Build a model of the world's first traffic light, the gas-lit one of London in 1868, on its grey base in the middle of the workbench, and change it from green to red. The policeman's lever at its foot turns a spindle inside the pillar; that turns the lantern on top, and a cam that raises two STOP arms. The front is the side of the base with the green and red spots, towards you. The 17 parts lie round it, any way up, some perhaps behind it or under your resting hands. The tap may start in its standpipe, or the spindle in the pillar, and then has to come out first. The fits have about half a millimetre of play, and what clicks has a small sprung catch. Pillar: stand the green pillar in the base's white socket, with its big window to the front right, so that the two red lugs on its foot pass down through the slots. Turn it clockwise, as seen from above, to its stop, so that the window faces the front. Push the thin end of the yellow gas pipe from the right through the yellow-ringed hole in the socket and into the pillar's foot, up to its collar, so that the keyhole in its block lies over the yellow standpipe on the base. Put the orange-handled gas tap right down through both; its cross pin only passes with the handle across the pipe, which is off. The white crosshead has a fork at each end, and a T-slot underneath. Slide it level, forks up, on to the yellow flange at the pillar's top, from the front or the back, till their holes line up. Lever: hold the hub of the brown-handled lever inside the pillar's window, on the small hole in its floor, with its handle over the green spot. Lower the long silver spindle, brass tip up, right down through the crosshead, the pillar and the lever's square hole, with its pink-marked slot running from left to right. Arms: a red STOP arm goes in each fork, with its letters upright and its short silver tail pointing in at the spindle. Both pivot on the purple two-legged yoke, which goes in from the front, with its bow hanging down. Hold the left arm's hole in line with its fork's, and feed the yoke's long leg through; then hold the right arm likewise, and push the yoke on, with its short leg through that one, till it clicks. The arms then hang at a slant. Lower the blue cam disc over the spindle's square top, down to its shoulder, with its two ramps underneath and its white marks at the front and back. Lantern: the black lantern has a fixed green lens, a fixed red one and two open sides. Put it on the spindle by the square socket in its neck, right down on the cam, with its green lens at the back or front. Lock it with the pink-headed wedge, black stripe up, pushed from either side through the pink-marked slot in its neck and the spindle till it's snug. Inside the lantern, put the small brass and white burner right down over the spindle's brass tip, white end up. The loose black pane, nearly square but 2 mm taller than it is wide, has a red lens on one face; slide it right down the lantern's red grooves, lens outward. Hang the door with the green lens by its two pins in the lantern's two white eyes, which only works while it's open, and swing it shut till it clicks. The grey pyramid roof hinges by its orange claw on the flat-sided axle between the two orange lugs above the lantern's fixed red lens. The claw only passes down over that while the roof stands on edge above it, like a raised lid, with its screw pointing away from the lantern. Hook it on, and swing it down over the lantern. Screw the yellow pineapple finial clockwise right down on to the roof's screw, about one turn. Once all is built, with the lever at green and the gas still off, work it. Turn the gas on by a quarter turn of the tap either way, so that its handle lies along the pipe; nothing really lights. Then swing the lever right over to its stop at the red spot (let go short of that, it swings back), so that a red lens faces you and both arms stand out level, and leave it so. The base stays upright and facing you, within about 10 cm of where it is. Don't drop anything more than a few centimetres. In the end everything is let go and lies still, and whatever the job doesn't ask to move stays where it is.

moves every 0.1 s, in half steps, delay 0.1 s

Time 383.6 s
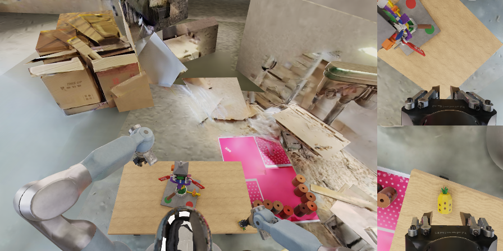C547 R592816340492597522407500464055e641688265 L444720381483597519424499435021e414615296

R502530502
R498530502
R502526500
R504520499
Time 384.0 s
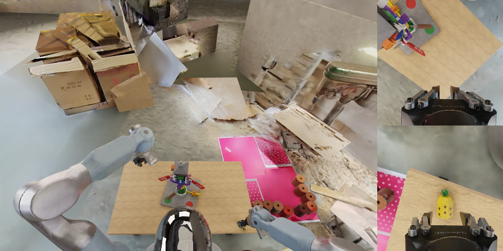C547 R592822341492597521407500464055e641689272 L444720381483597519424499435021e414615296

R502518500
R502516500
R502512498
R502510498
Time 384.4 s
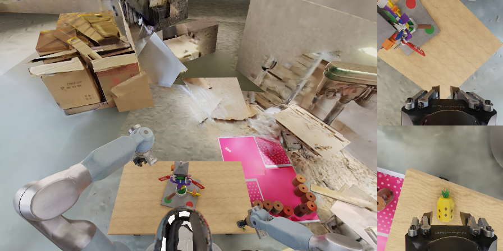C547 R592825342492597521407500464055e641689276 L444720381483597519424499435021e414615296

R502512500
R502514500e498494525
R502514500e496492525
R505506503500500500460
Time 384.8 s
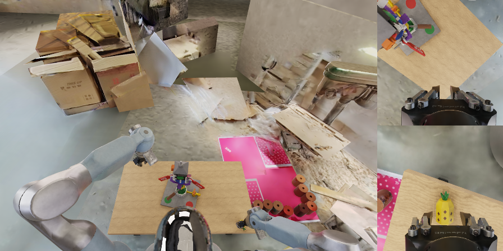C547 R591827341492598520407500464055e641689279 L444720381483597519424499435021e414615296

R504502501500500500460
R502500500500500500471
R500500500500500500483
R500500500500500500483
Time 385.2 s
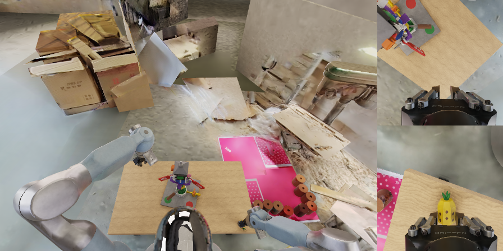C547 R592828342492598520407500464033e640689280 L444720381483597519424499435021e414615296

R502500500500500500483
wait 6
R498474498
R496450501498502500490
R464428516493510507490
R441418526488516512490
R427412535486518514490
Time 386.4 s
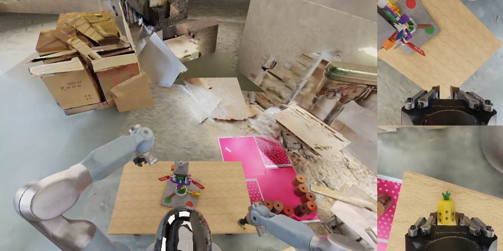C547 R589818341490598515405495470033e641688275 L444720381483597519424499435021e414615296

R423414535484520515490
R423414537482520515490
R425416537482522515490
R429416538482522515490
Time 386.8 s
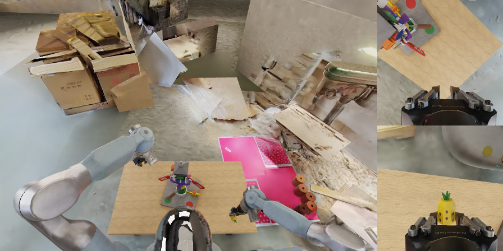C547 R572801346479598502403480488033e640685283 L444720381483597519424499435021e414615296

R429416536482522515490e482458562
R431418538482522513490e478452561
R435420533482522513490
R435420533482522513490
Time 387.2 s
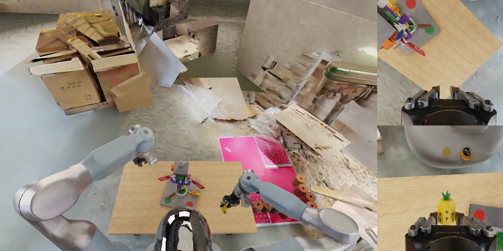C547 R556784352467594492406468509033e636678295 L444720381483597519424499435021e414615296

R431418534480524513490
R431418534480524513490
R433420534482522513490
R431420534482522515490
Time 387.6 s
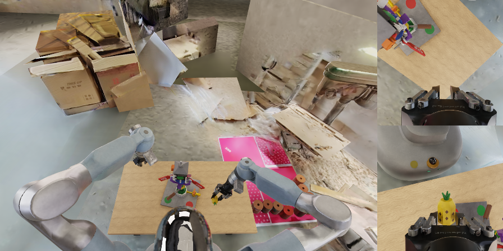C547 R541767357454587484414461531033e631670304 L444720381483597519424499435021e414615296

R428420532480524515490
R430420532480524513490
R430420532480522513490
R428420530480522515490
